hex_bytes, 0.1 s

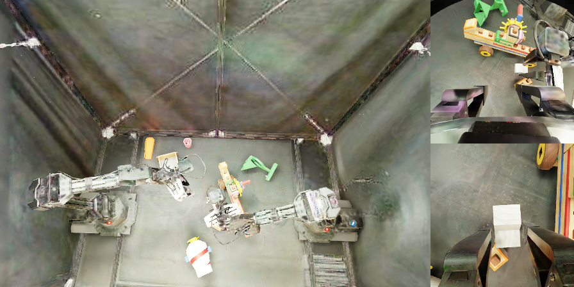R 27 1151 236, -19 87 45, 91 -2 41, 27. L -89 1029 295, 61 79 3, 44 -30 -85, 43. Camera 1244, 1 90 44, 100 -2 0

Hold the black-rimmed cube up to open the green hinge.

7CC89179A7F1800820FFF84184B8667C186683B54D
